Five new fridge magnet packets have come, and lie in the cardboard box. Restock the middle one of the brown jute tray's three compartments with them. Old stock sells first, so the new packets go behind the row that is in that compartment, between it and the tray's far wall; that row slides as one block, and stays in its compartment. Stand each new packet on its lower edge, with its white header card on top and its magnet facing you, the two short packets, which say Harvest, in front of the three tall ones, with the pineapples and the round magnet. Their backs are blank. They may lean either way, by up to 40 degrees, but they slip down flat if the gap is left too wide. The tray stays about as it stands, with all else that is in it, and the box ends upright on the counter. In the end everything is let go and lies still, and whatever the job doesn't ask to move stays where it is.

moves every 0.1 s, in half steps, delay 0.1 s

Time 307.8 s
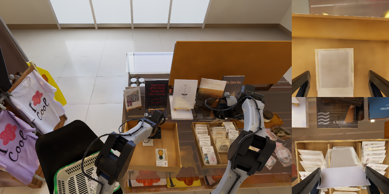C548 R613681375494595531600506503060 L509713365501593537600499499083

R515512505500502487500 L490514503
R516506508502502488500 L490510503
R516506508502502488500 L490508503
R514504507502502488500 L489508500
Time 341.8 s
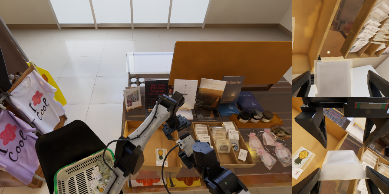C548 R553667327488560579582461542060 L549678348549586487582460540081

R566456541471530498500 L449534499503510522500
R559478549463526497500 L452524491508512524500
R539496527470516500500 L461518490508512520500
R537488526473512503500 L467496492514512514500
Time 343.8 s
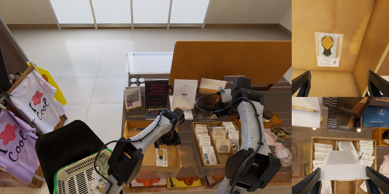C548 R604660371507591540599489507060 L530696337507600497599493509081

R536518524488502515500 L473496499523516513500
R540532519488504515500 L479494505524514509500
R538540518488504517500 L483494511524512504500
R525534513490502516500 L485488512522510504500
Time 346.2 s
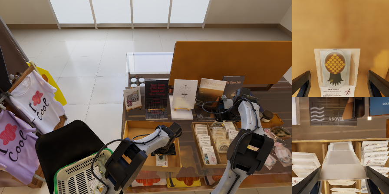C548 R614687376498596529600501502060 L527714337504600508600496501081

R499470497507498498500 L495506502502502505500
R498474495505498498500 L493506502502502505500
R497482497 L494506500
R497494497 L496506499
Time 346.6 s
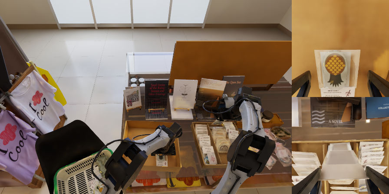C548 R614682375500594533600499503060 L526715337502600509600498501081

R497506497 L498504499
R499508497
R499508497
R499508497
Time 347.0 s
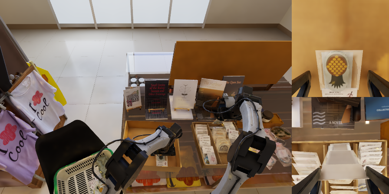C548 R614682376500594533600499503060 L526715337501600509600499500081

R499506497
R499506497
R499506497
R499506497
R499506497
R499506497
R499506497
R499506497
R499506497
R500506500
R500506500
R500506500
R500504500
R501518503501500503500
R503530503504502506500
R504544508
R508540524506502500500
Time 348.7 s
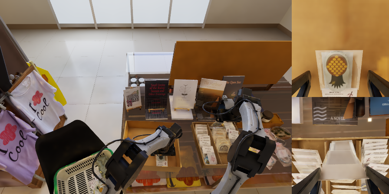C548 R613688374496595530600503503060 L526715337501600509600499500081

R509522529507500498500
R508526531505500498500
R504532529
R503530527
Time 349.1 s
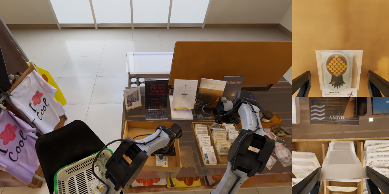C548 R614691376496595531600503503060 L526715337501600509600499500081

R503530520
R503530516
R503526514
R502522505
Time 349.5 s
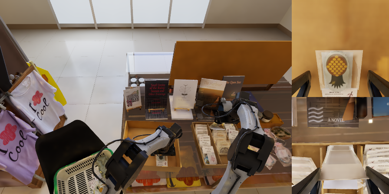C548 R615692377497594533600503503060 L526715337501600509600499500081

R501520498
R499518496
R500512489
R500506483
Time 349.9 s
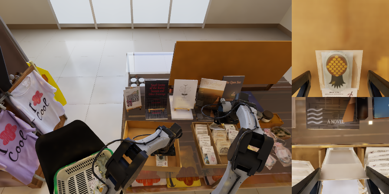C548 R615694378496594534600503503060 L526715337501600509600499500081

R501502481
R501498481
R501494481495502496500
R502494482495502496500
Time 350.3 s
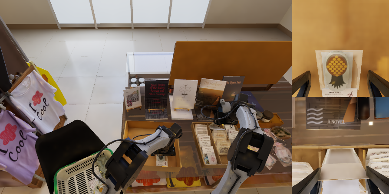C548 R614695377496594535600503503060 L526715337501600509600499500081

R502494482494502498500
R502494482494502498500
R502494482
R502496484
R500496487
R501498492
R501498496
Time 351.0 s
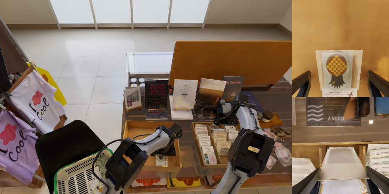C548 R614695376496594533600503503060 L526715337501600509600499500081

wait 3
R501504504 L501504498
R500510511 L501510496
R502514513 L501520496
R502520518 L501528496
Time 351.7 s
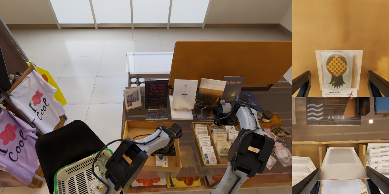C548 R614695375496594533600503503060 L527716337502600510600498500081

R500520517 L499528496
R502522518 L496524492
R502522518 L496518492
R502522518 L496514492
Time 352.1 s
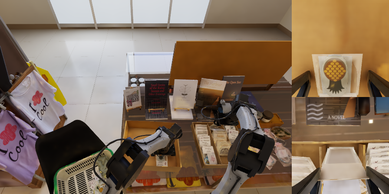C548 R614695375496594533600503503060 L527717338502599510600498500081

R502522518501500498514 L495514490497500501494
R502522518501500498512 L495514490497500501494
R500520517502500501508 L496512492497500501489
R498514518 L496510492499500502489
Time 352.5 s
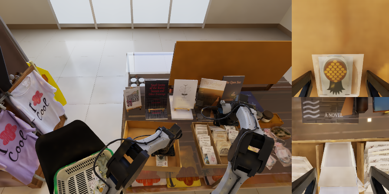C548 R615697375498595530600502502072 L526718337501599510600499500073

R498504516 L496510492497500501489
R498494516506500500500 L498510493497500501489
R498492516508500501500 L499510491497500501489
R498492516506500500500 L498508493497500501489
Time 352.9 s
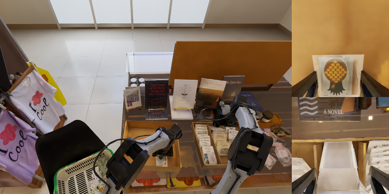C548 R615699375498595530600502502072 L526718337501599511600499500060

R497492514506500500500 L498508493497500501489
R496494511 L498508493497500501494
R495494509 L498508493497500501494
R497460501508500501500 L505470504497500501494
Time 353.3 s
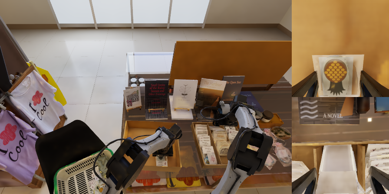C548 R615698376498595532600502502072 L526718337501599510600499500060

R499428497515500501500 L510430514497500501504
R498404482516506510500 L516396525499496497500
R498382470517512517500 L516374531500494494500
R494392457514518526500 L507382522497488490500
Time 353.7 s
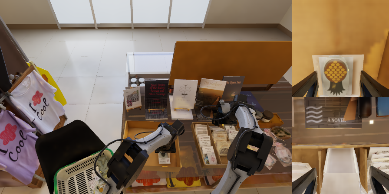C548 R614691377493592538600507501072 L532705342506599512600494500060

R493414449507524534500 L499392515493484491500
R489446454502520530500 L489424507491484495500
R482460455496520535500 L500430517497478490500
R478460456497522537500 L513438524501472485500
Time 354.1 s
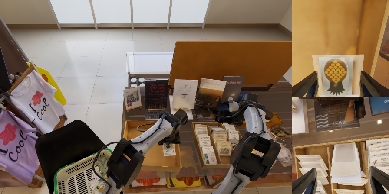C548 R613687373483590540597522491072 L535694345511599513599488507060

R483460460497518531500 L515448524503476486500
R483454458498520533522 L528456534507470481500
R480450456497522537522 L538468542509466476500
R477446458497526544512 L554468551513462471500
